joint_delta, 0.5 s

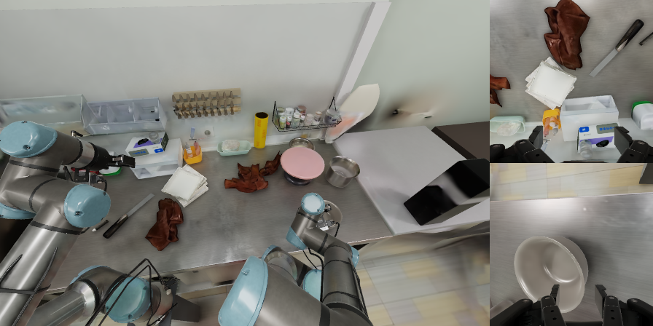R joints 54 -114 157 -160 -97 -46, 321 -415 83, 30 -37 -88, -9 91 -41, 48. L joints 73 -127 112 -104 -81 -16, 371 374 410, 51 0 -86, -3 100 -1, 88. Camera -84 -54 925, 66 -3 -75, -3 -100 0

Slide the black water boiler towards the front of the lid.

R378471491556574455499
